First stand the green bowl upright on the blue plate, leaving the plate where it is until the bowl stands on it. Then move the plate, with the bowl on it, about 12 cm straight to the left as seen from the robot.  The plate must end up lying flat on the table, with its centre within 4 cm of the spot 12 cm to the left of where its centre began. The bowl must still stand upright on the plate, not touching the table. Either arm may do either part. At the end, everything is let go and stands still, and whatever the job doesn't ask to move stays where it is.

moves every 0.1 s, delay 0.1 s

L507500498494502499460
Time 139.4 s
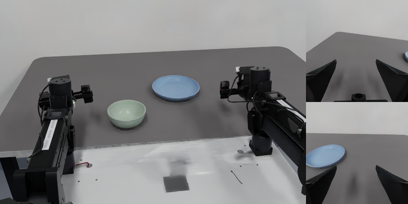C532 R573636503483535592598504517090 L430635487484528595597485520090

L514500497488504498460
L519495495484506497468
L520489495485506497487
L521492494483506497495
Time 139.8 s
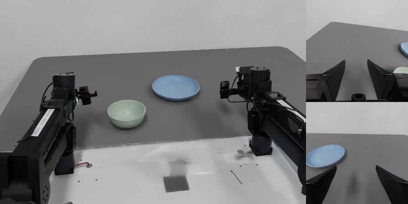C532 R573636503483535592598504517090 L436638485492545589598485516047

L521493494482505497500
L521494495482505497500
L521494495483505497500
L521495496483506497500
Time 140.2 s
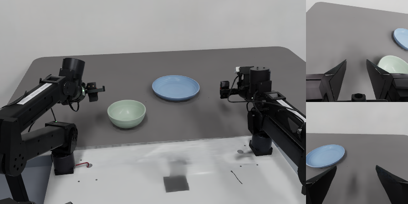C532 R573636503483535592598504517090 L445639483502566575598485510044

L521495496483506496500
L523497496482506496500
L524498496482507496500
L515497499490504497500
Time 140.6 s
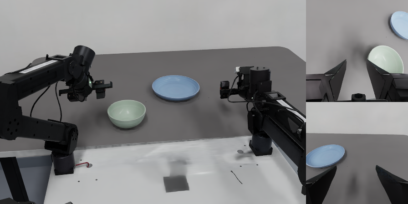C532 R573636503483535592598504517090 L454641480510583555598484506044

L513497500492504497500
L514498501491504497500
L515499502490504497500
L510496502494503498500
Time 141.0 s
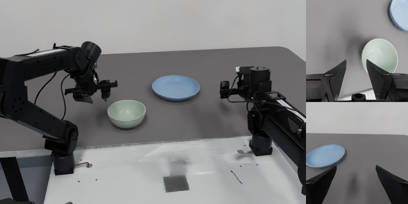C532 R573636503483535592598504517090 L459644478515590541598482504044

L507496503496502498500
L506498504496503498500
L507499504495503498500
L506499504496503498500
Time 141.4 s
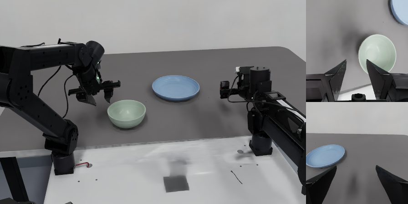C532 R573636503483535592598504517090 L461646477518592534598480503044

L506499504496503498500
L506498505496503499500
L504496505499503499500
L502494505
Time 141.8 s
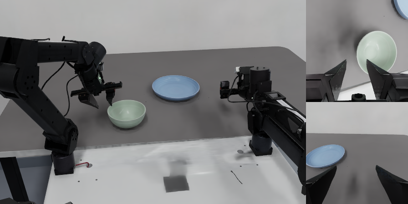C532 R573636503483535592598504517090 L463648477520595525598479502044

L501493505
L501494505
L501494505
L501494505
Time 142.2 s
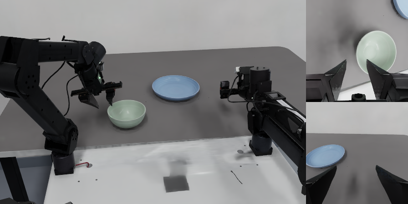C532 R573636503483535592598504517090 L463648477521595525598478501044

L501495504
L501496503
L501498501
hold
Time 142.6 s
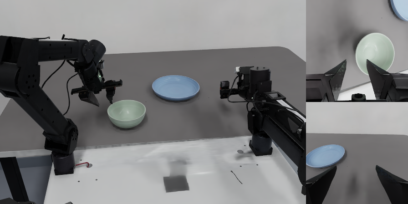C532 R573636503483535592598504517090 L463647478521594526598478501044

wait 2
L502509502
L503517504
L504520505
L503512504
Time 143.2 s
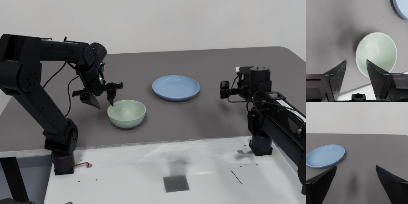C532 R573636503483535592598504517090 L464650478521594525598478500044

L503509503
L502510502
L502511502
L501510503
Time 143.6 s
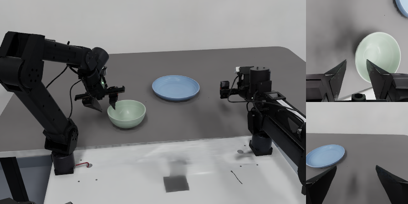C532 R573636503483535592598504517090 L465654480522594525597478500044

L501509502
L501509502
L501509502
L500507502
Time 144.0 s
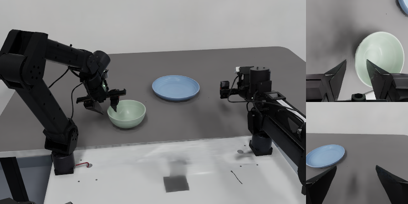C532 R573636503483535592598504517090 L466657480522594525597477500044

L499504501
L499502500
L499502500
L499502500
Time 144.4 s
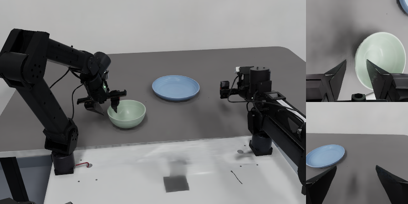C532 R573636503483535592598504517090 L466658481522594526597477500044

L499502499
L499502499
hold
hold
hold
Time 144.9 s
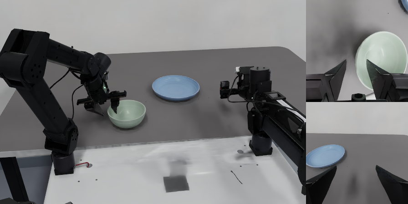C532 R573636503483535592598504517090 L466658480521594526598478500044

L500500500500499500460
L500500500500500500460
L500500500500500500470
L500500500500500500490
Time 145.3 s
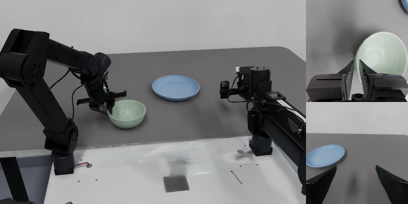C532 R573636503483535592598504517090 L466658481521594526598478501008

hold
hold
hold
L503490503
L506481507
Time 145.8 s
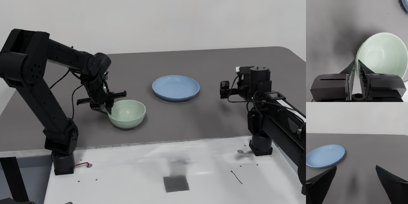C532 R573636503483535592598504517090 L466658480521594526598478501005

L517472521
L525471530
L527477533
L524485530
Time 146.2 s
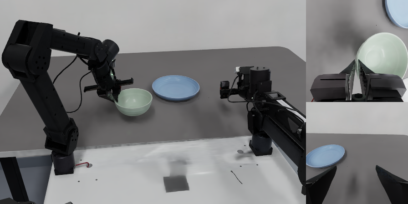C532 R573636503483535592598504517090 L473649489521594526598478500004

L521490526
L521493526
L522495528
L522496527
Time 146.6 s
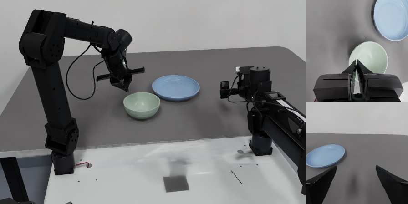C532 R573636503483535592598504517090 L482645500522594526597477500000

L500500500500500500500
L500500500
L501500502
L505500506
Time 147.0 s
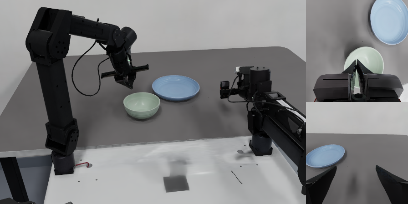C532 R573636503483535592598504517090 L485644503522594526597477500000

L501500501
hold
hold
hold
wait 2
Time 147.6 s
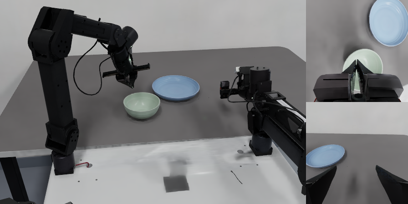C532 R573636503483535592598504517090 L485644504522594526597477500000

hold
L500500500500500500540
L500500500500500500540
L500500500500500500533
L500500500500500500514
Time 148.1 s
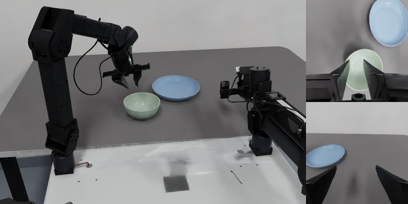C532 R573636503483535592598504517090 L486644504522594526597477500035

hold
hold
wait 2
L492502491
L485505482
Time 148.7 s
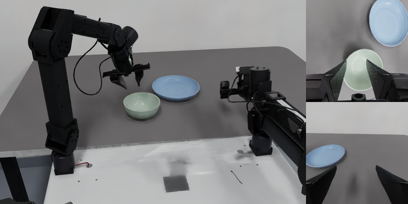C532 R573636503483535592598504517090 L485644503522594526597477500043

L481508477
L482510479
L490507487
L496512494
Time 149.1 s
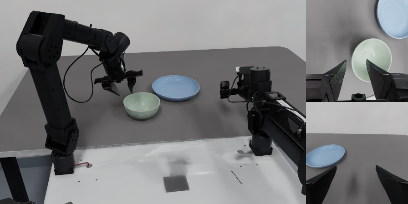C532 R573636503483535592598504517090 L479647496521594525598478501043

L499516497
L499518497
L501514500
L502512502
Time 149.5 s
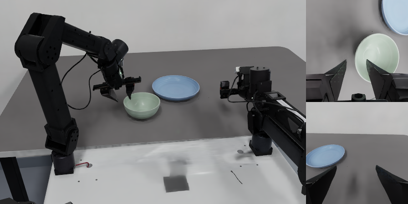C532 R573636503483535592598504517090 L478653494521594525598478500043

L502510502
L502509501
L503508501
L503508500
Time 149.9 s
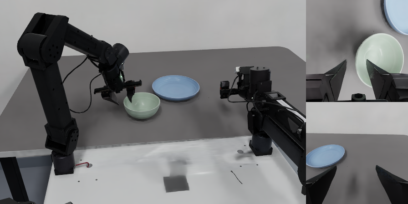C532 R573636503483535592598504517090 L478656495521594526597478500043

L502509500499500500500
L502506500
L501503499
hold
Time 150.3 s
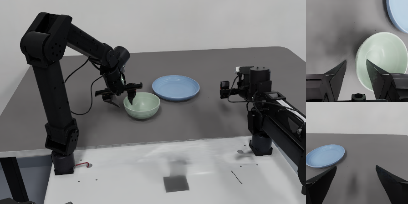C532 R573636503483535592598504517090 L479659495521595525598478500043

hold
hold
L501500500501499499460
L500500500501499499460
L500500500500500500470
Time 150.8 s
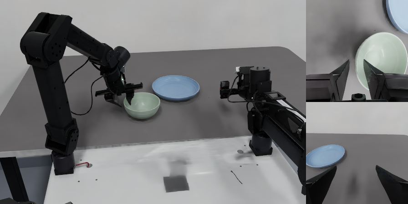C532 R573636503483535592598504517090 L479659495522594525597478501020

L500500500500500500490
hold
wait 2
L502491502
L504482505
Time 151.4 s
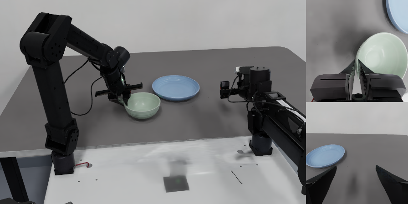C532 R573636503483535592598504517090 L479659495521594525597478501004

L513472516
L520468525
L523476528
L521484527
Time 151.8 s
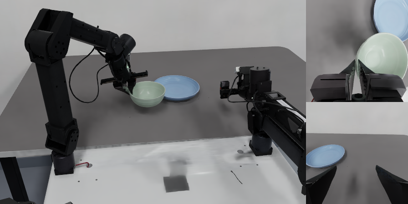C532 R573636503483535592598504517090 L485649502522594526597477500004

L517491521
L518493523
L521495526
L520496525
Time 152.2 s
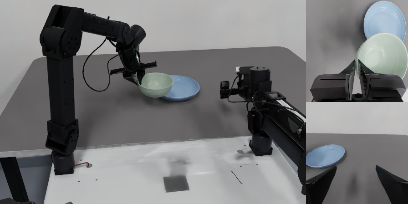C532 R573636503483535592598504517090 L493645512522594525597477500004

L520498525
L521500527
L519501525
L519505524
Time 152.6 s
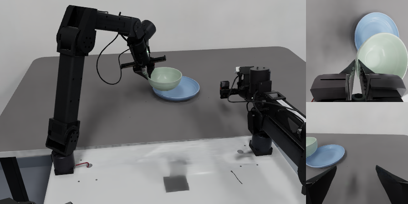C532 R573636503483535592598504517090 L501644522522594525597477500004

L519507524
L518508523
L510505514
L507507510
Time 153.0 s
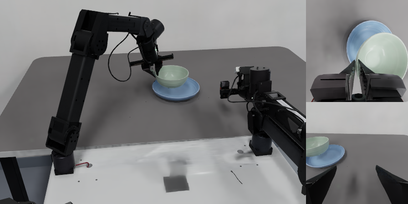C532 R573636503483535592598504517090 L508646530522594525597477500004

L507509509
L508511510
L507509509
L506506508
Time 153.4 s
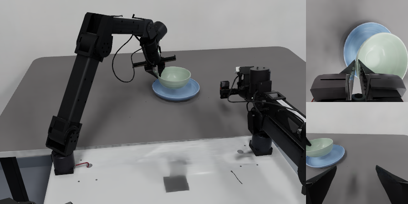C532 R573636503483535592598504517090 L510650533521595524598478500004

L505505507
L505505507
L504506507
L504506506
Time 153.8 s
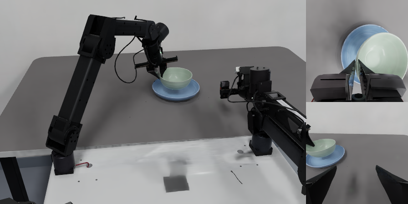C532 R573636503483535592598504517090 L512651536522594525597478500004

L503504504
L502502503
L501501502
L500502501
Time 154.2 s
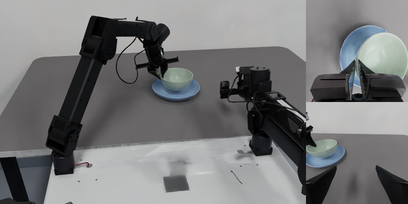C532 R573636503483535592598504517090 L513652537522594525597478500004

L500502501
L500502501
L500502501
hold
hold
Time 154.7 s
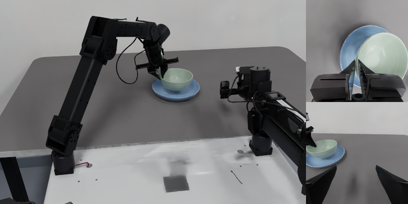C532 R573636503483535592598504517090 L513653537521595525598478501004

hold
L503503501
L504506502
L504508501
L502508501
